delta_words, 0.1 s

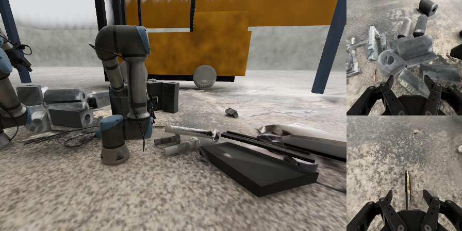R -144 455 1167, 37 93 1, 3 0 -100, 87. L -1090 93 1233, 5 87 48, 99 1 -13, 88. Camera 509, 0 33 94, 100 -1 0

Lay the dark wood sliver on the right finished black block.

R right 1 down 11 near 1 ccw 1 close 40
